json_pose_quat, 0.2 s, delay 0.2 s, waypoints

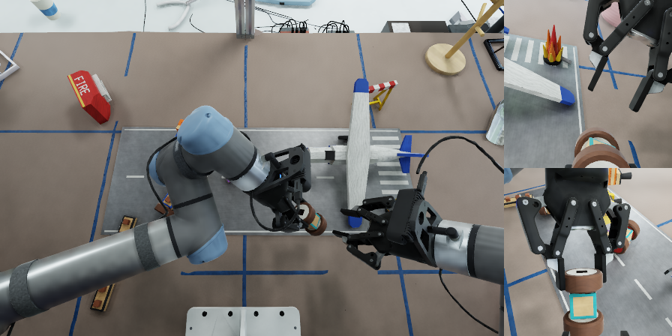R 301 -214 147, 29 59 -75, 89 -46 -2, 48. L 324 -135 126, -30 -62 -72, -95 12 29, 52. Camera 226 -18 691, 35 -1 -94, -1 -100 1
{"right": {"position": [0.301, -0.214, 0.147], "rotation": [0.191, -0.803, -0.482, -0.295], "gripper": 0.048}, "left": {"position": [0.324, -0.135, 0.126], "rotation": [0.349, 0.651, -0.662, 0.126], "gripper": 0.052}}

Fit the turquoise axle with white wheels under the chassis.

{"right": {"position": [0.292, -0.209, 0.141], "rotation": [0.196, -0.791, -0.490, -0.310]}, "left": {"position": [0.322, -0.146, 0.130], "rotation": [0.371, 0.620, -0.676, 0.147], "gripper": 0.012}}
